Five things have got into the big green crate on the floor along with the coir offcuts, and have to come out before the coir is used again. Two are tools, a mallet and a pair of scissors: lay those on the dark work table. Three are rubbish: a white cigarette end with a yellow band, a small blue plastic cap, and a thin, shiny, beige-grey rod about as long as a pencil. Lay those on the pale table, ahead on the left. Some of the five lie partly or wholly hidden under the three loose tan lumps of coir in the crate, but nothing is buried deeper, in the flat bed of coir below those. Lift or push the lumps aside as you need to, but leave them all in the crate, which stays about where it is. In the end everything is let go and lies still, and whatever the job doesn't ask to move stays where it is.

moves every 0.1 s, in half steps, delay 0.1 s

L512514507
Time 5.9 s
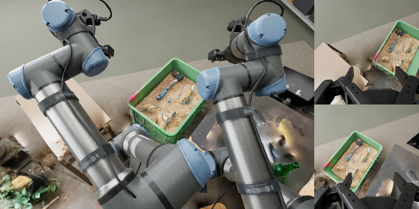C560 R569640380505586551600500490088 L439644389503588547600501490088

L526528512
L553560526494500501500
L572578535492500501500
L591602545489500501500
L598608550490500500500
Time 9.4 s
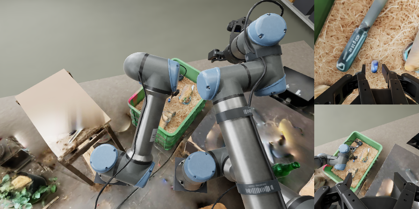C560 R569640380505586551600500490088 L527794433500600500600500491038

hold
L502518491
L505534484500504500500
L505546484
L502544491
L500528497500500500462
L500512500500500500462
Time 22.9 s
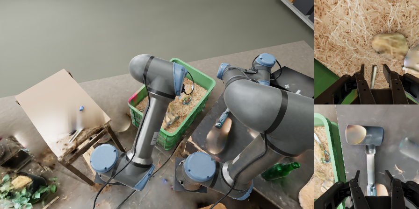C560 R623727389501600499575499434055 L515791423469595488535500406043

L428472475510506470495
L407490466513508464491
L407496466513508464500
L419514470510506470495
L436528478507506478500
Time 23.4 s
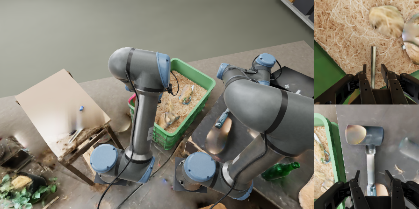C560 R623727389501600499575499434055 L498786417492600498531500405034

L464540487504502488500
L479542491
L495528496
L496514499
hold
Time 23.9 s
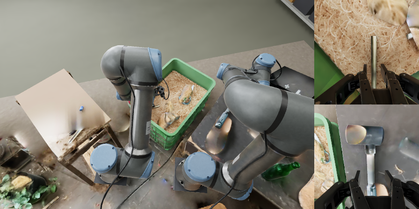C560 R623727389501600499575499434055 L491793414500600500529500404033

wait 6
L494510495
L487522490500502500500
L487536490
L492544494
L498540496
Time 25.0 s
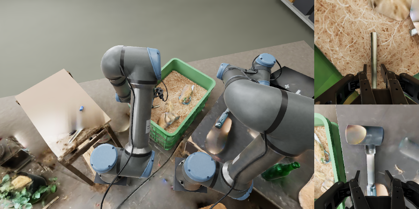C560 R623727389501600499575499434055 L489797413500600500528500404033

L498532499
L500516500500500500468
L500506500500500500468
L501500498500500500469
L500500497500500500486
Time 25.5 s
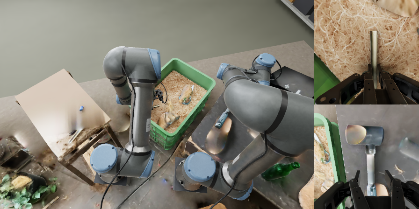C560 R623727389501600499575499434055 L489802414500600501529501404013

L501500498500500500487
L501500498500500500487
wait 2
R486504515500492500500 L501482498
R474508528500486500500 L501462498
R445514558500464500500 L503418500
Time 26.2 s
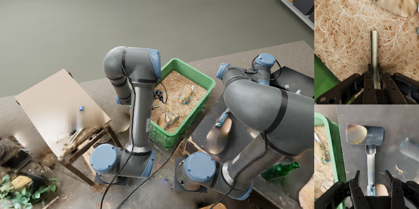C560 R622727390501600499576499435055 L489801413500600500529500404013

R429518576502450501500 L502390501
R412522591502430501500 L503356502
R412522591500422500500 L503346502
R413522590500414500496 L502338501
R418520586501414498500 L496340499
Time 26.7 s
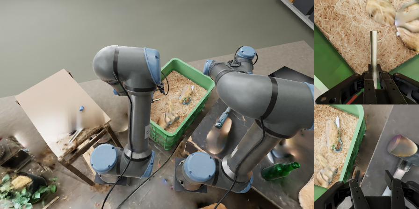C560 R605732408500600500597500476055 L489774413500600500529500404013

R423528580500416500495 L475344496
R423532580500416500500 L458346495
R427548578500416500500 L423368489
R427556575502414501500 L401386484
R431582570500416500500 L367424479
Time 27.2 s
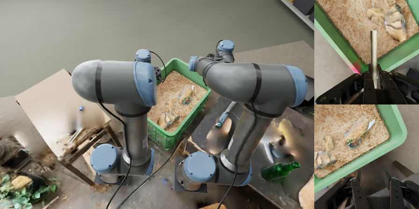C560 R588739426500600500591500542050 L480741412500600500528500404013

R433596567500418500500 L357446476
R447622555500436500500 L347476473
R457632545500454500500 L347488473
R475636526500478500500 L344498470
R483626515500492500500 L344498470
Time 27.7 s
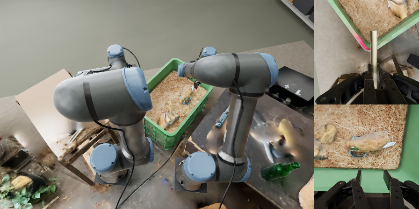C560 R576764438500600500559500581050 L448732406500600500529500404013

R496606505 L344498470
R496592502 L345498471
R496564502 L344498473
R497550500 L345500471
R499526502 L342500472
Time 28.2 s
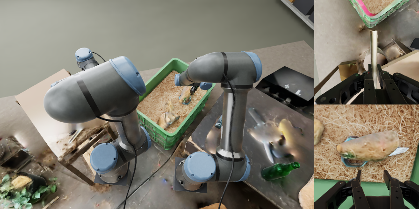C560 R574785440500600500558500582050 L412732400500600501529500404013

R499512502 L344500473
L342498472
L344500473
L352504472
L363508475
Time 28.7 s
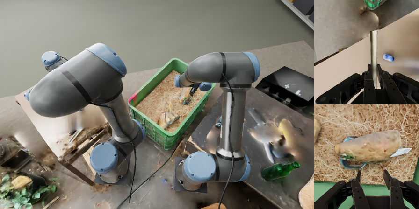C560 R574788440500600500558500582050 L377732393500600501529501404013

L392530480
L415550485
L452566491
L471564495
L491550498
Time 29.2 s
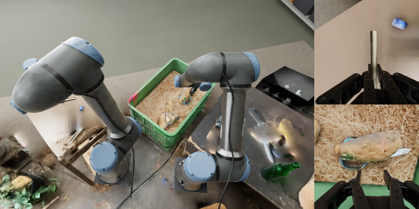C560 R574788440500600500558500582050 L357741390500600501529501404013

L498538499
L501516498
L501508498
hold
hold
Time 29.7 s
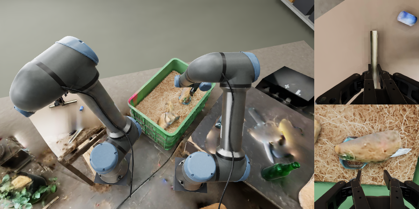C560 R574788440500600500558500582050 L356747390500600501529501404013

R504518498 L500500500500500500519
R506538495 L500498500500500500519
R506558495 L500476500500500500519
R503560500 L500456500500500500509
R485542513 L497424500
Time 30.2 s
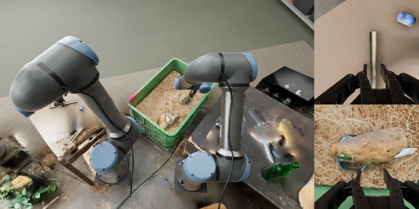C560 R575794439500600500558500582050 L356746389501600500529500404032

R469522524 L497412500
R450506535 L497416500
R445504538 L497432500
R439502544 L500462500
R439502544 L497480500
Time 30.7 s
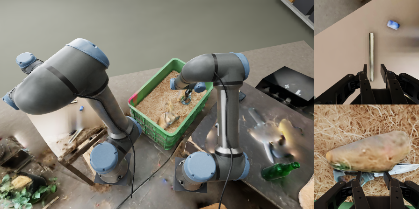C560 R566798445500600500558500582050 L356730389501600501529500404032

R437502542 L500496500
R440502542
R444502540
R449502536
R471494518
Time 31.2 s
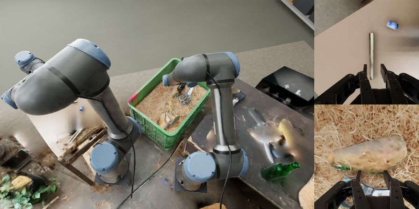C560 R553798455500600500558500582050 L356728390500600501529500404032

R493486502
R508466493500502500500
R508450499500506500500
R514446498500540500500
R522452494500570500500
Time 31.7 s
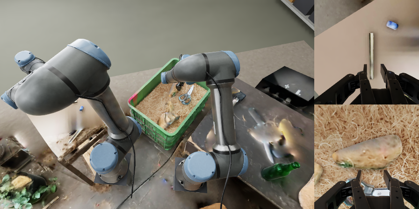C560 R551792456500600500560500580050 L356728390500600501529501404032

R531466489500592500500
R531476489500592500500
R534488488500592500500
R534492488500592500500
R539496489500590500500
